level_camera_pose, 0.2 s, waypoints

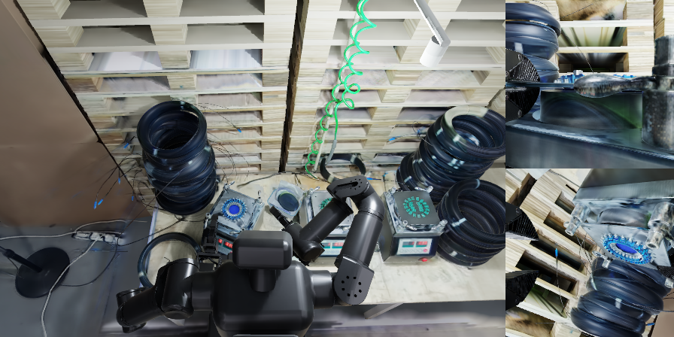R 94 1131 565, -48 31 82, -50 -87 3, 35. L -169 1253 595, 7 1 100, 0 100 -1, 4. Camera 1518, 0 82 57, 100 0 0
R524783391452531582450413503035 L458813399507501600500600499004

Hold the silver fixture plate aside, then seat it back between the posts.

R524783391452530582450413503036 L458813399507500600500600500020
